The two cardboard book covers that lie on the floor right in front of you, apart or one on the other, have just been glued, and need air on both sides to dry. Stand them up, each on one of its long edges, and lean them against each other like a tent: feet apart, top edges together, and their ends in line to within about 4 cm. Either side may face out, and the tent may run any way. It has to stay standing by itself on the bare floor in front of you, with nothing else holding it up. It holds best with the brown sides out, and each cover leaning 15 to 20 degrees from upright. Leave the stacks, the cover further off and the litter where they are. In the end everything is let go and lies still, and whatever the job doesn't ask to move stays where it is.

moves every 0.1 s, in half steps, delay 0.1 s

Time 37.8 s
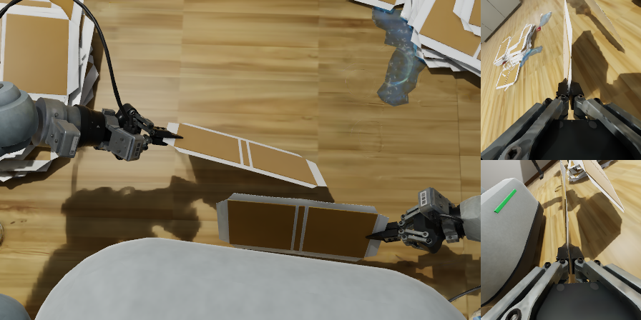C579 R552768268413548490514543589004e622645250 L474758311581558502471544415003e369656255

R475510519511502504497 L531530480486488492498
R471510519511502506497 L538534471485490493498
R476508512509500507497 L527528481487492494498
R484506503e498518486 L513520492491494495498
R484504503503500504497e499518482 L507518493493494497498
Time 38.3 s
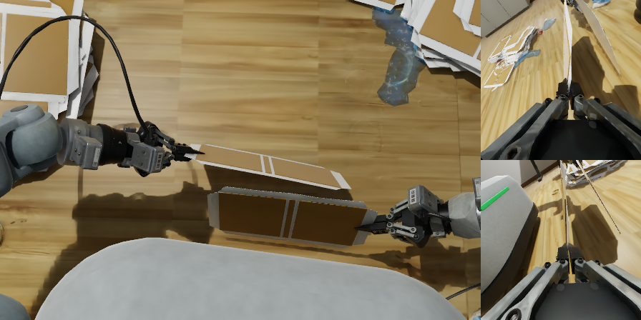C579 R548771273412547495514535593004e621650248 L483764306585552501479536409003e373663254

R483502509503502504497 L507518495493494497498
R483504507503502504497 L509518492493496497498
R482502503503500504497 L505516495
R484502499503500504497e498514488 L504514497496496499498
R484502501e497516484 L504512497496494499498
